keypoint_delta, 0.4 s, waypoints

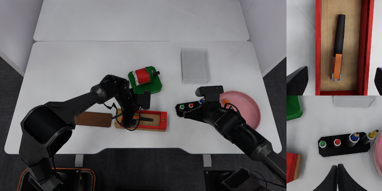R 213 689 252, -3 87 50, 100 0 7, 0. L -38 792 264, 21 97 -14, -7 -12 -99, 84. Camera 876, 0 91 41, 100 0 0

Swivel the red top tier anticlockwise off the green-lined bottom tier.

R500500500 L498521495502500502496502492
